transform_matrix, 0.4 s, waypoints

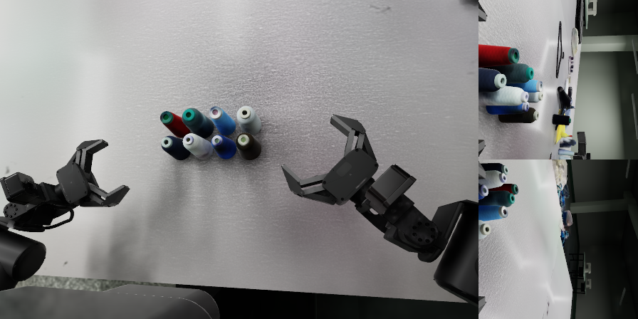R 264 -216 206, 70 70 -13, 71 -71 -2, 106. L 241 153 135, 52 -84 -14, -85 -53 3, 106. Camera 150 -199 698, 16 17 -97, 1 -98 -17
right matrix: 0.102 0.708 0.698 0.264 0.075 -0.705 0.705 -0.216 0.992 -0.019 -0.125 0.206; gripper: 0.106
left matrix: 0.098 -0.848 0.521 0.241 -0.106 -0.529 -0.842 0.153 0.989 0.027 -0.142 0.135; gripper: 0.106

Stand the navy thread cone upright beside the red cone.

done
